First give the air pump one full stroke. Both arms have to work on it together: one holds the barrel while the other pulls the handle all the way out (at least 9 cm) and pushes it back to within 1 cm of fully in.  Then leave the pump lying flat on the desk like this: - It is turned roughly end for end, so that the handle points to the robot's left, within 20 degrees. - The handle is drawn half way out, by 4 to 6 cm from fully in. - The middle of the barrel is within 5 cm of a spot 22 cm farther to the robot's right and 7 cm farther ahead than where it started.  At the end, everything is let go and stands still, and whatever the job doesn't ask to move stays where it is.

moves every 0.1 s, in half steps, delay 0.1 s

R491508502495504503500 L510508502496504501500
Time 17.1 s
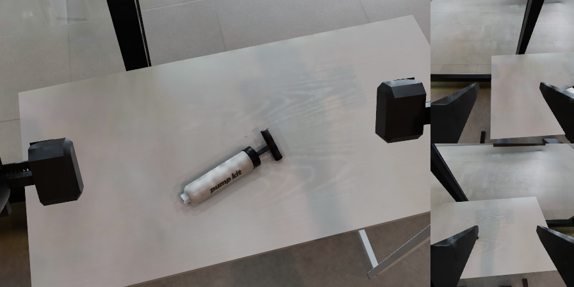C563 R561621330486564575599503516085 L438623308486567573598500519086

R483516503490506506500 L519514506493508505500
R466532507479516514494 L541528511484518509500
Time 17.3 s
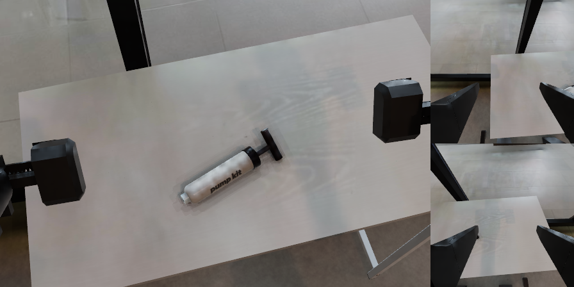C563 R559623331486567573599505514085 L439625308487568572599501516086

R453544508471522520494 L556542514477528511500
R439558509462532523495 L572556516472536515495
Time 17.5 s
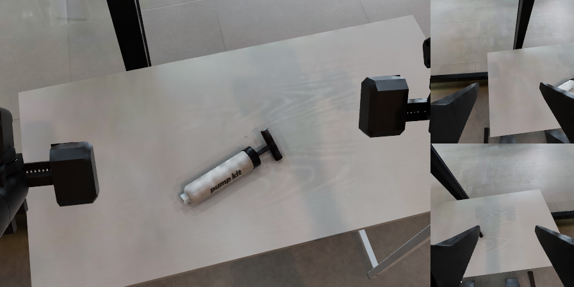C563 R555627331487573567599512505077 L445629310491573567600506507086

R434564510460536522500 L580562519472542515495
R428568511459538522494 L584566520471546512500
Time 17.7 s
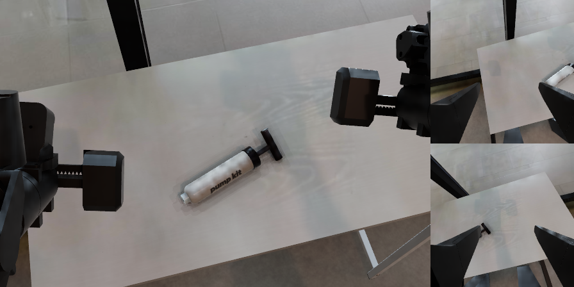C563 R548633332489581558598519491073 L453635311496579561599511491079

R432570512459542520500 L581566522473546511500
R432570510460544516495 L584564520476548509495
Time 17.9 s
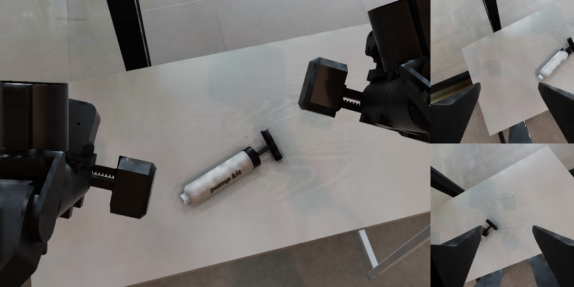C563 R541641333491588547594523474073 L461642313502585553596513475082

R430570510460544514495 L582568520476548507500
R434572510459546512500 L583566522479550504500
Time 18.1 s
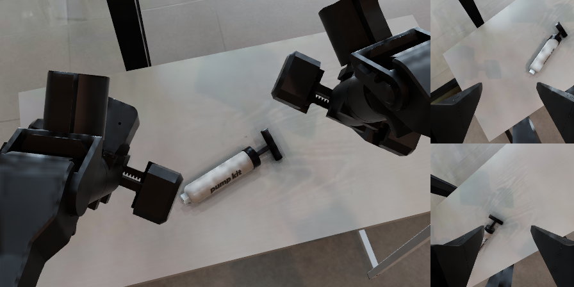C563 R536646334494592538589523460067 L468647315507588547591513462076

R439574509459548508500 L581568522479552502500
R441572508464546505495 L575566520482550498500
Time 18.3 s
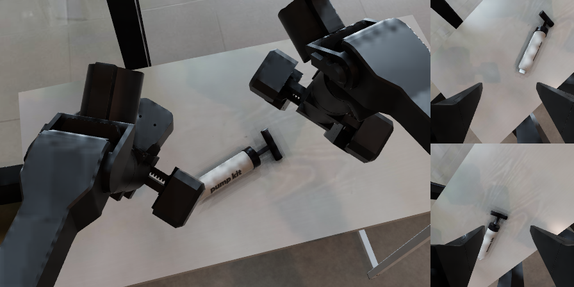C563 R530654335496597526581518444066 L476655317513592538583510445077

R447570507467544503495 L570566517484548497500
R460562506471538500495 L556558516489542496500
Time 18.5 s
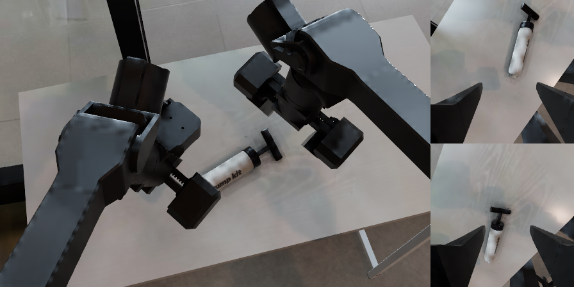C563 R523663336499599511567509427057 L485664318521594526570504428077

R471554504476532499500 L546552514491534496500
R481538502482522498500 L528538510495524497500
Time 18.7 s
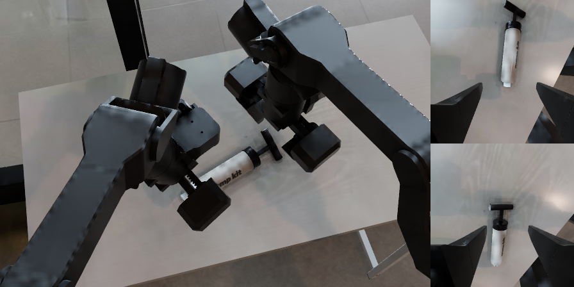C563 R520668336500600504560503420060 L489668319525594521562502421077

R492528500488514499500 L517524506497516497500
R496510501496506501500 L505510503498506498500
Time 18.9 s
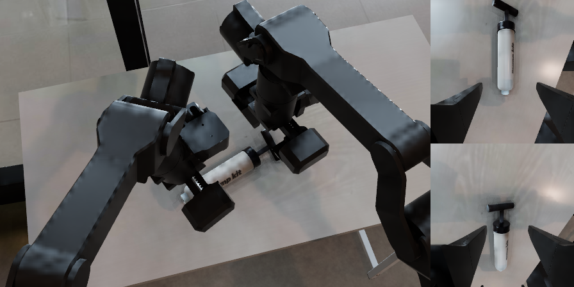C563 R519672336501600497554497416060 L492672320528594517555499417077

hold
hold
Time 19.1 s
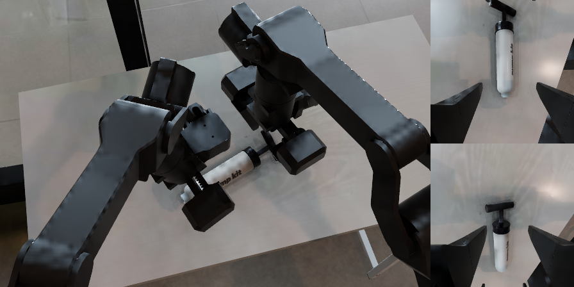C563 R519672336501600497553497415060 L492673320528594517554498416077

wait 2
R496508507502500500492 L498506508502500500492
R494518511500500500492 L499516512500500500492
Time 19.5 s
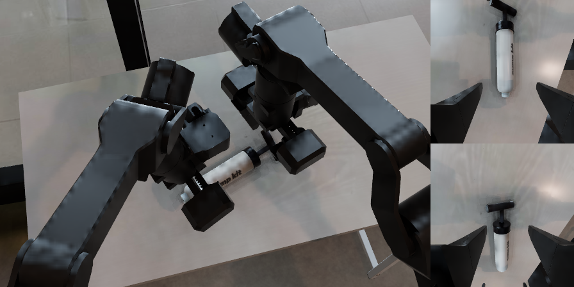C563 R519672337501600497553497415056 L492673321528594517554499416073

R496530509500502500491 L506530511500500500493
R494540507500500500493 L510536512
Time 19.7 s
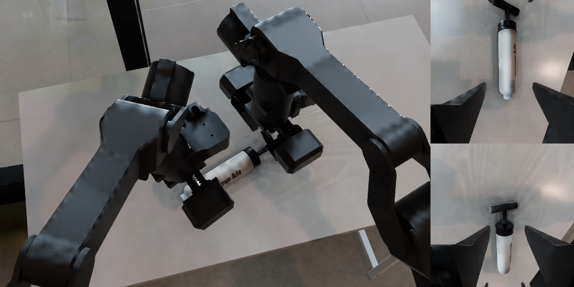C563 R518675338501600497553497415049 L492675322528594517555499416066

R497546503500500500488 L512542511500500500492
R498544500500500500495 L512538509
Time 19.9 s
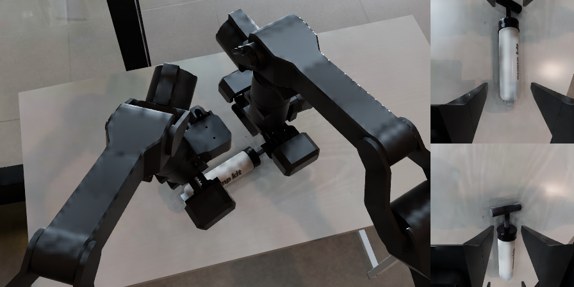C563 R518680338501600498553497415039 L493680323529594517554499416060

R500538498498500500488 L511534506500500500492
R500532500 L509530506
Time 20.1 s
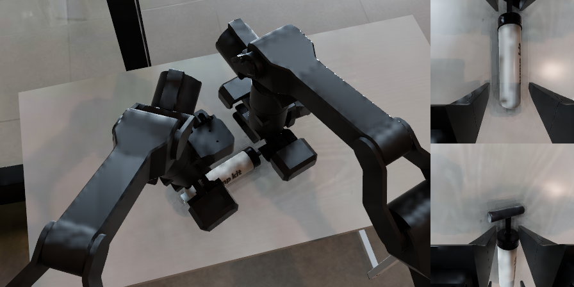C563 R518684338501600498553497415031 L494683324528594517554499416054

R500520500 L507520504
R500514498 L503514503
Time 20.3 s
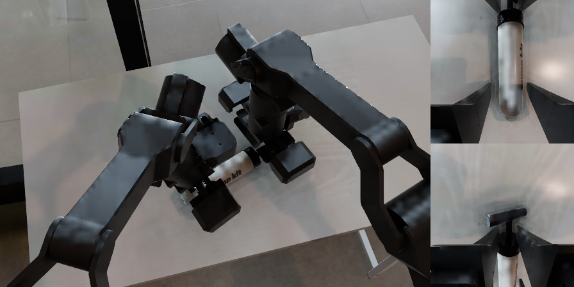C563 R518686338501600497553497415025 L495685324529594517554499416051

R502508498500500500473 L502506502500498500466
R500504498500500500473 L500504500500498500468
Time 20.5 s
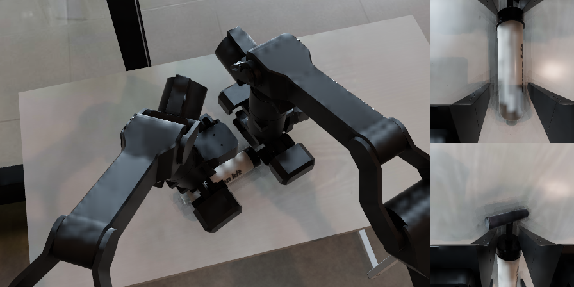C563 R518687338501600497553497415020 L495686324529594517554499416044

R498502500500500500488 L500502500500500500482
R500502500500500498495 L500502500500500500490
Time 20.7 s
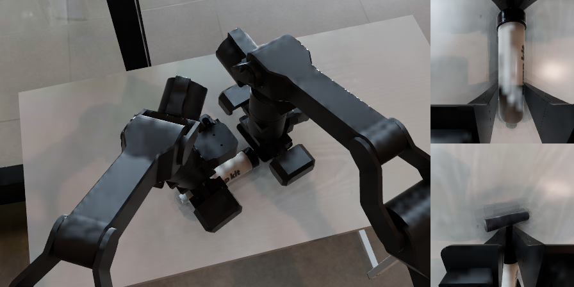C563 R518687338501600497553497415006 L495686324528594518555499416029

R500500500500500500495 L500500500500500500490
R502500500500502500495 L500500500500500500490
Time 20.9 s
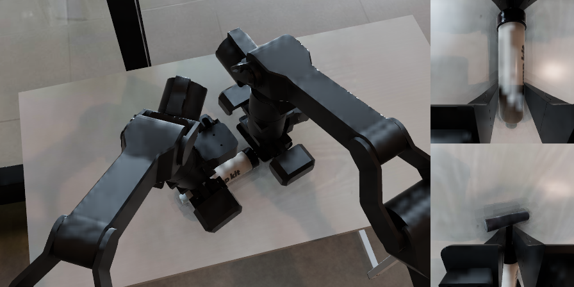C563 R518687338501600497553497415006 L495686324528594518555499416029

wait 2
R511500504
R520502510
R542500525
R554496536
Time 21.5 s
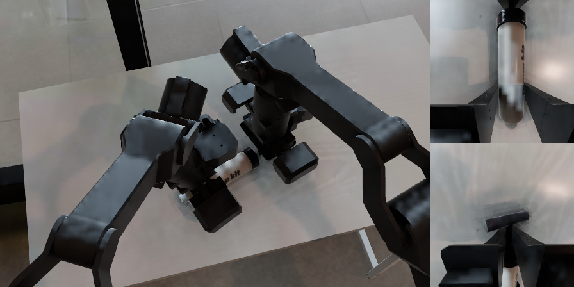C563 R520687340501600497552497415006 L495686324528594518555499416029

R561498540
R563498538
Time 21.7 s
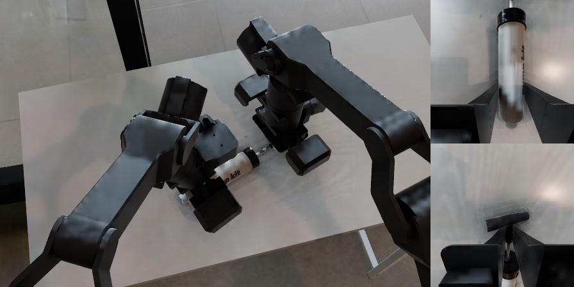C563 R527687344501600497552497415006 L495686324528594518555499416029

R559498537
R556498536
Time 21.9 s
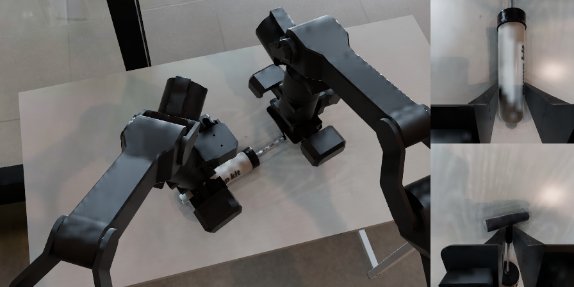C563 R533687348501600497552497415006 L495686324528594518555499416029

R540498525
R527498518
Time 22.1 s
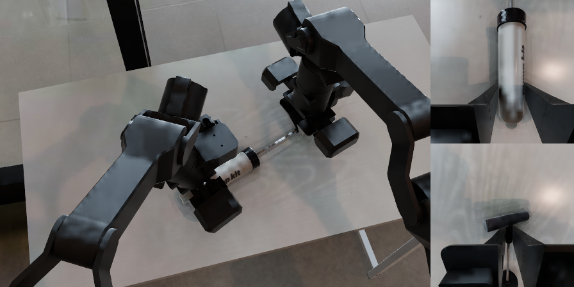C563 R538686351501600497552497415006 L495686324528594518554499416029

R502500502
R484500490
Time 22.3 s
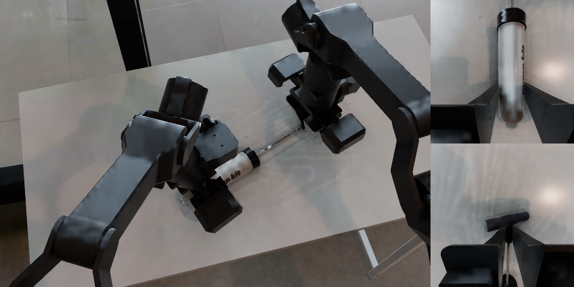C563 R539686351501600497553497415006 L495686324528594518555499416029

R460502475
R446504466
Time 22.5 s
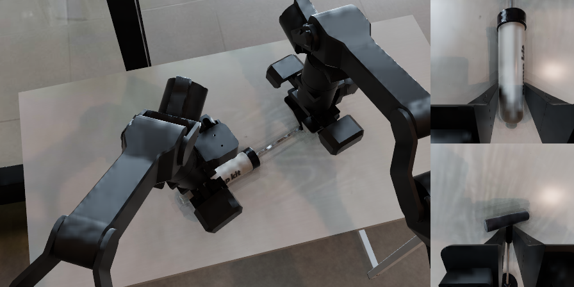C563 R537687350501600497552497415006 L495686324528594518555499416029

R439502462
R437502460
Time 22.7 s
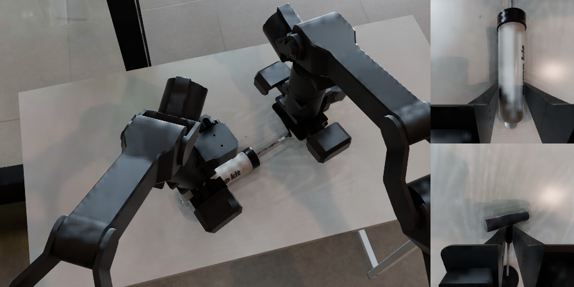C563 R531687347501600497552497415006 L495686324528594518555499416029

R441502463
R444502464
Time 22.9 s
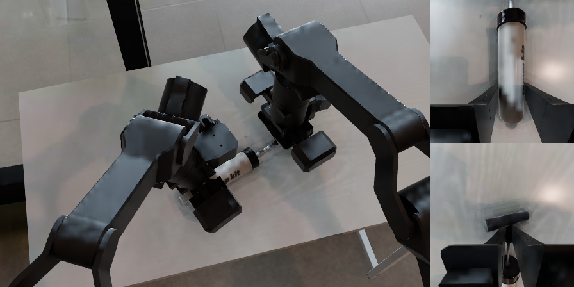C563 R525687343501600497552497415006 L495686324528594518555499416029

R458502475
R473502482
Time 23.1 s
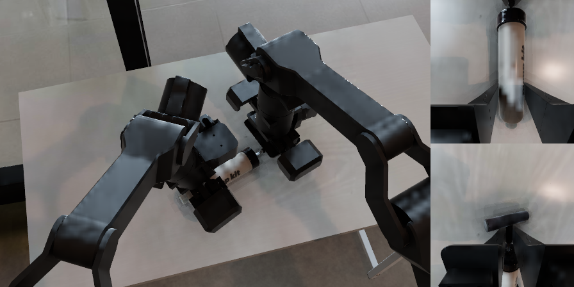C563 R519687339502600497553497415006 L495686324528594518555499416029

R497498497
R511500506
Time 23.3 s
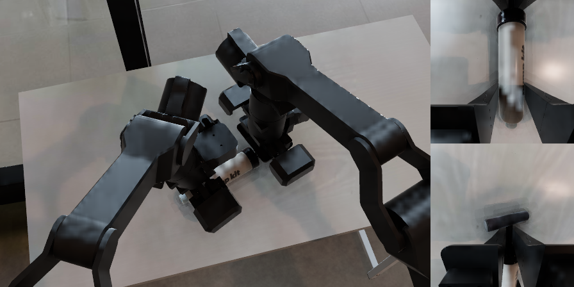C563 R518687338502600498553497415006 L495686324528594518555499416029

R527500516
R538500524
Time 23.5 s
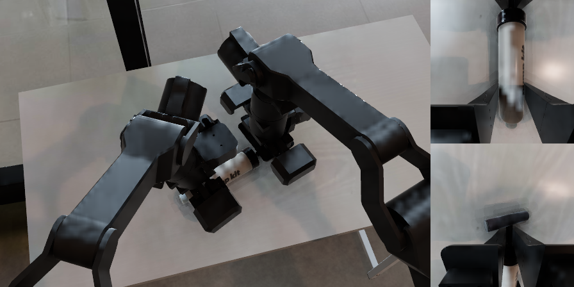C563 R520687339501600497552497415006 L495686324528594518555499416029

R541500527
R540498525
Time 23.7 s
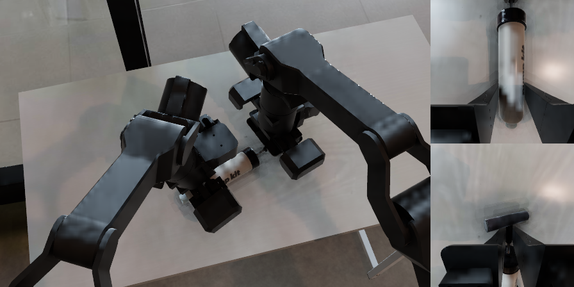C563 R524687342501600497552497415006 L495686324528594518555499416029

R531496519
R519498514
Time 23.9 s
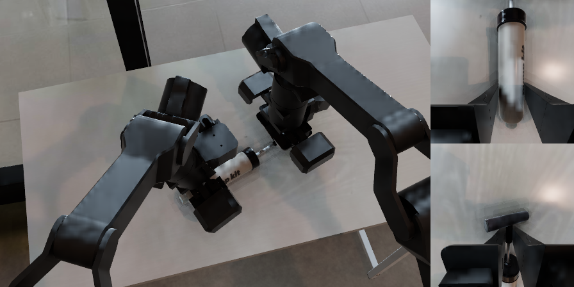C563 R527687344501600497552497415006 L495686324528594518555499416029

R511500506
hold
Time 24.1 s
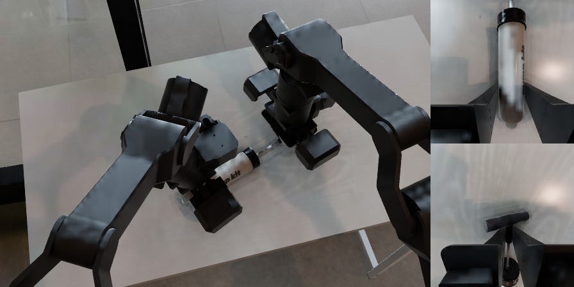C563 R529687345501600497552497415006 L495686324528594518555499416029

hold
hold
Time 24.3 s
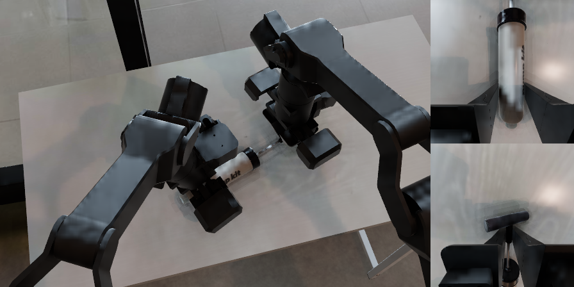C563 R529687345501600497552497415006 L495686324528594518555499416029

hold
R500498500500500500521 L500500500500500500523
R500498502500500500521 L500498500500500500523
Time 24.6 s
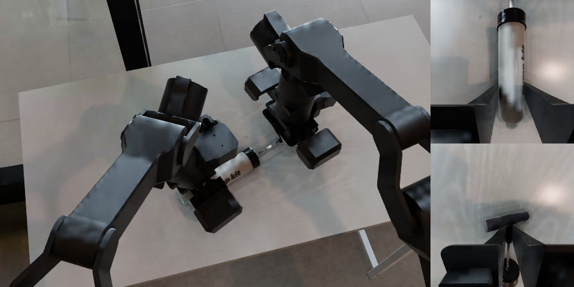C563 R529687345501600497552497415007 L495686324528594517555499416032

R498484500500500500527 L491476492500500500520
R498470498500500500508 L480452488
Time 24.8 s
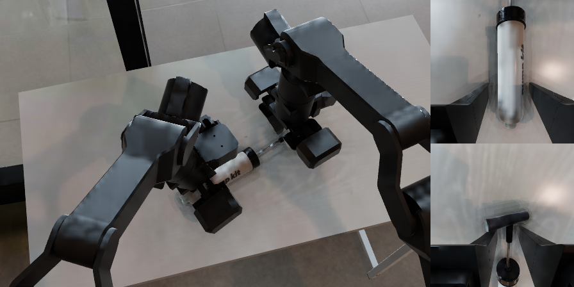C563 R528686345501600498552498415030 L495686323528594517555498416053

R480450488500500500515 L452430467500500500505
R466438478500500500510 L429414452500500500505
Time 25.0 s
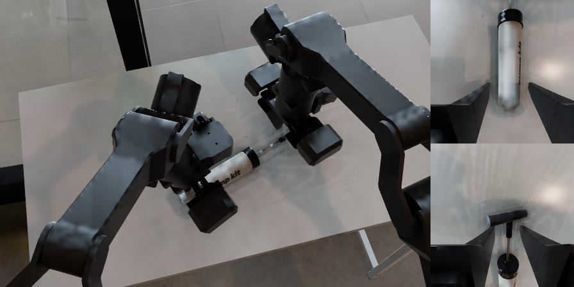C563 R528683345501600498553498415038 L492681322528594517555499417055

R447448468502500500515 L411422436501500504506
R439464462502500500509 L406434431502502509500
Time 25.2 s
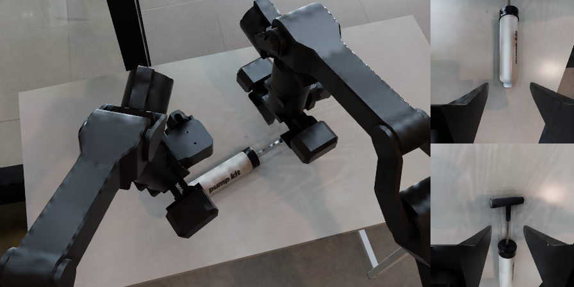C563 R524677342501600498553497415048 L484672317528595517556499417059

R435486461500500500515 L406450431502500509506
R435496459500500500509 L410458436504500511500
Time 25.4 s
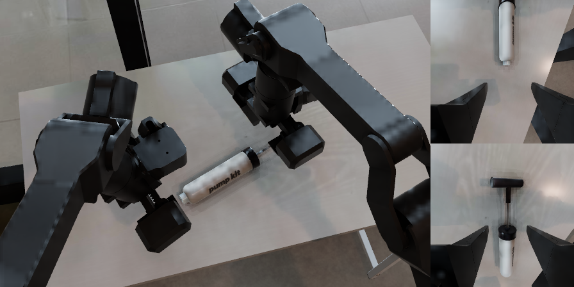C563 R517674339501600498553498415057 L475666310525595518555501417063

R453508470498500500506 L433474451502500509500
R469512481 L456482466503500507500
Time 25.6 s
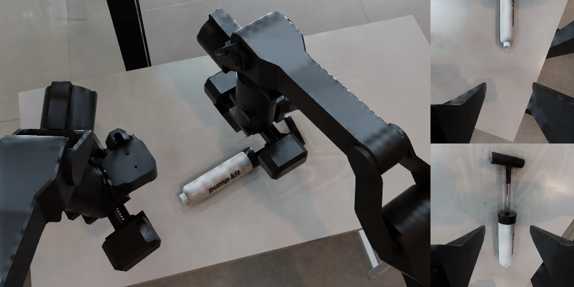C563 R511673335501600498553498415065 L466662304522596518555503417066

R486506491 L481492486
R497504495 L493496496
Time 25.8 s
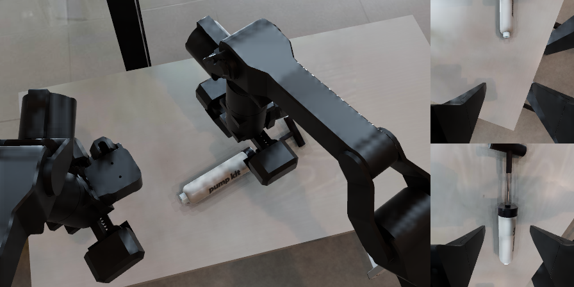C563 R509674333501600498553497415065 L462661301520596519555505417066

hold
hold
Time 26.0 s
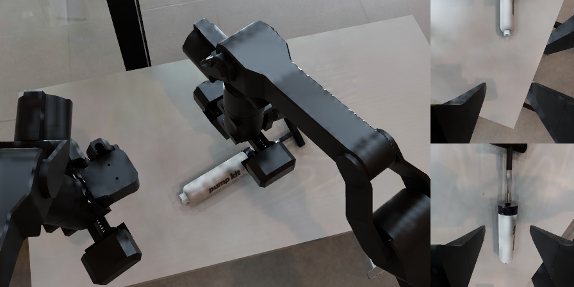C563 R508675333501600498553497415065 L462660301520596519555505417066

hold
hold
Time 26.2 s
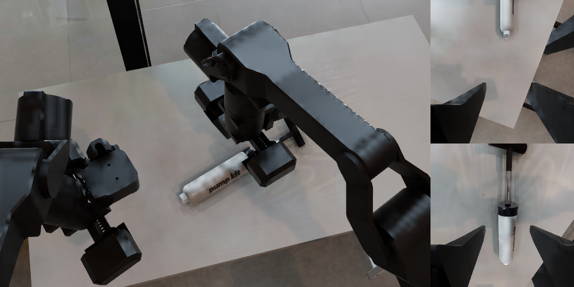C563 R508675333501600498553497415065 L462660301520596519555505417066

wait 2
R495512497500500500495
R489522494500500500495
R489536494
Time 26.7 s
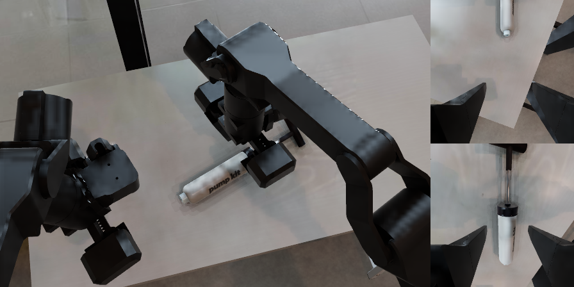C563 R508676333501600498553497415059 L462660301520596519555505417066

R491542494
R495542497500502500494
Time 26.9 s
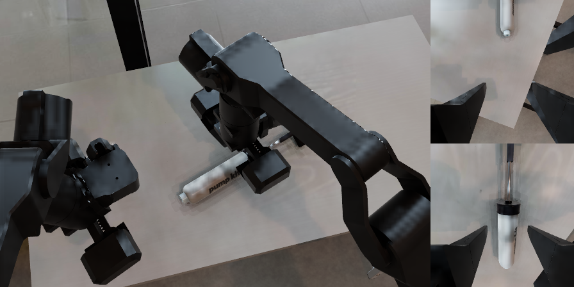C563 R507680332501600498553497415059 L462660301520596519555505417066

R498540498500502500494
R500528500
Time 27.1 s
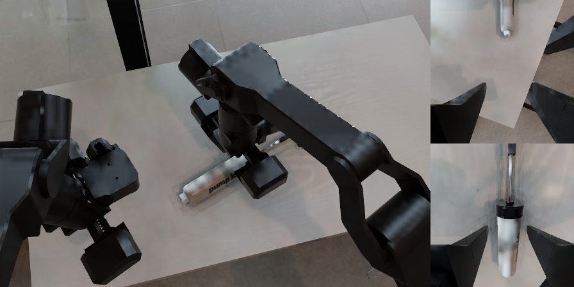C563 R507684331501600498552497415053 L462660301520596519555505417066

R500516500
R500508500500500500467
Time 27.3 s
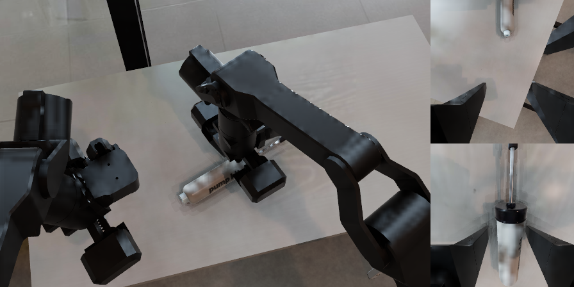C563 R506686331501600498552497415053 L462660301520596519555505417066

R500504500500500500467
R500502500500500500481
